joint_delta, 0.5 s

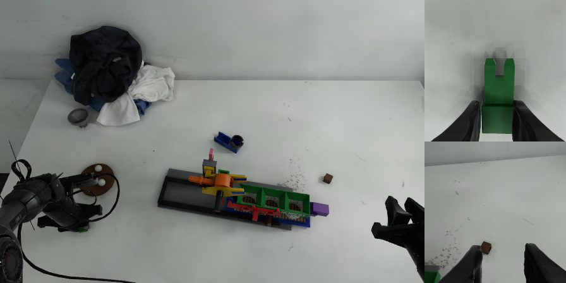R joints -10 31 -29 6 26 -7, 234 -324 261, 90 -11 -42, -12 -99 1, 26. L joints 15 100 -51 -4 43 4, 284 364 20, 3 1 -100, 23 -97 0, 21. Camera 18 25 774, 57 0 -82, 0 -100 0

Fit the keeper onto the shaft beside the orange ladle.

R500500500500500500499 L379516382497612294490
